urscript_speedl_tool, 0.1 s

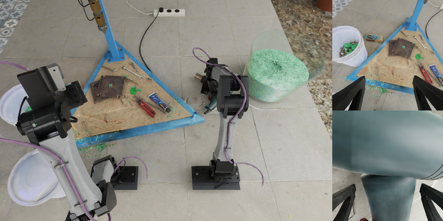R 277 901 576, 30 95 9, 91 -26 -33, 90. L -323 510 330, -30 65 69, 91 -1 41, 66. Camera 904, 0 89 46, 100 0 0

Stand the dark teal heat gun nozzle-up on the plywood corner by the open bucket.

speedl(in_tool([-0.003, -0.001, 0.003, 0.00, 0.00, 0.00]), a=5) # right
rq_move(0) # right
speedl(in_tool([0.000, 0.000, 0.000, 0.00, 0.00, 0.00]), a=5) # left
rq_move(68) # left
